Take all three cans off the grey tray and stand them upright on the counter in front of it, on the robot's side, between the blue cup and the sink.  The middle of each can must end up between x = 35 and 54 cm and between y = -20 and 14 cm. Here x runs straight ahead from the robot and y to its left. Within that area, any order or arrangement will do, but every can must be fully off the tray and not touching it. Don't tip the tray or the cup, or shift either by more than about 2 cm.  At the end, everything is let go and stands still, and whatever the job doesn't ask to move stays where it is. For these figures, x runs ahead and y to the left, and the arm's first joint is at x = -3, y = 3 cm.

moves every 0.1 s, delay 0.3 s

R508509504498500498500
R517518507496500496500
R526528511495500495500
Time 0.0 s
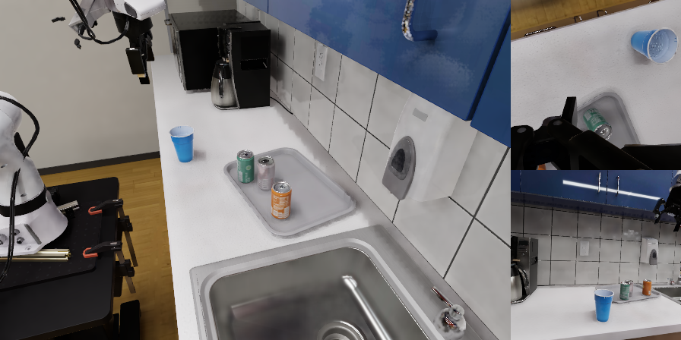C535 R434569451498595531494469595087e318511409

R531535513494500495500
R530535512494500496500
R531536511493500496500
R532535511493500496500
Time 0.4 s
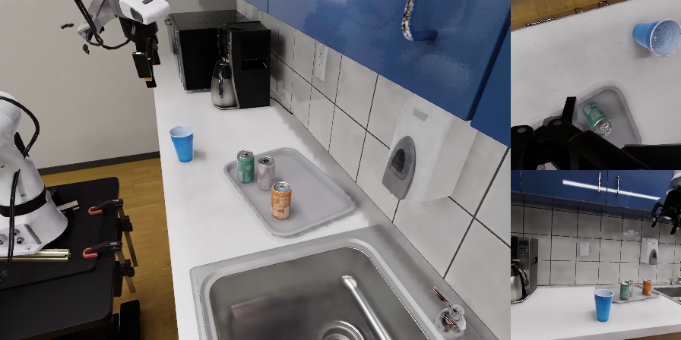C535 R439574454501595530493470595087e320510410

R534535512493500496500
R535535512494500496500
R535536513494500496500
R535536512494500495500
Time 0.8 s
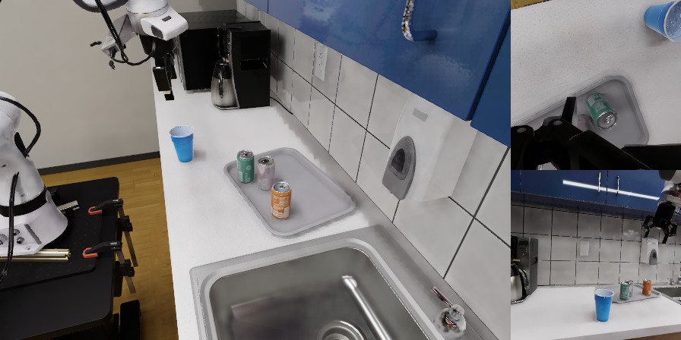C535 R447584458505597526492475596087e327508413

R535536513493500495500
R535536513493501495500
R535536514494501496500
R536535514494501496500
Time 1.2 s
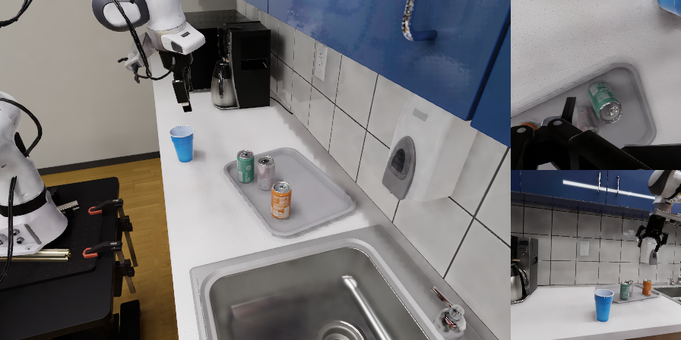C535 R457595462509597522490479597087e337506417

R538535515494501496500
R539534515494501496500
R540534516494501496500
R541534517494501496500
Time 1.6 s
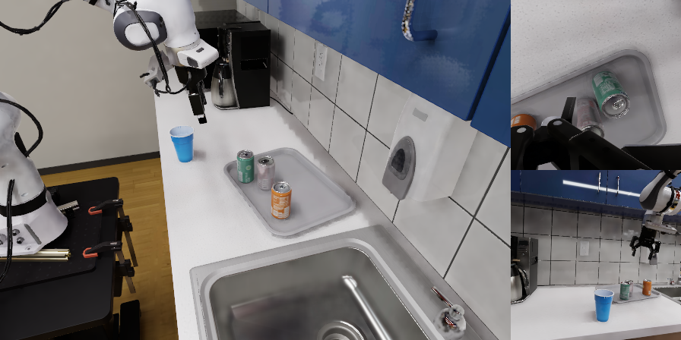C535 R465606465513598517489484598087e347506421

R541533517495501496500
R541534517495501495500
R541533517495502495500
R538531516495502496500
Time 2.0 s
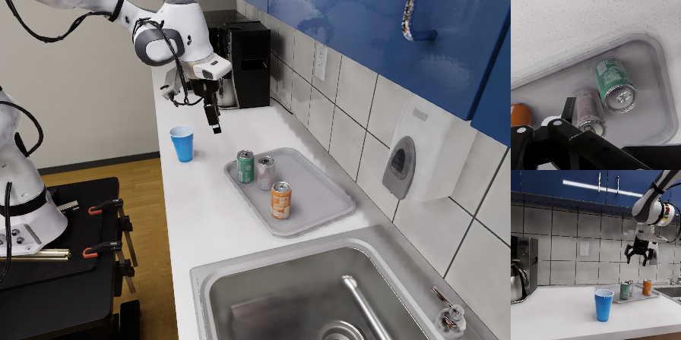C535 R474616469517598512489490599087e359507426

R530522513496501497500
R527518511496501497500
R524514509497501496500
R522512508497501496500
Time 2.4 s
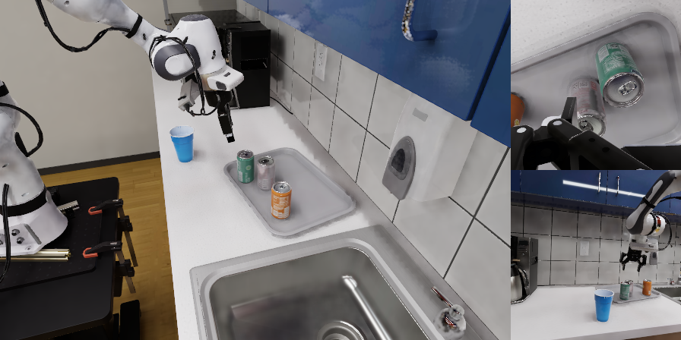C535 R483626473521598508489494599087e370511430

R520511507497501496500
R518509506497501497500
R515506504498501498500
R515505503
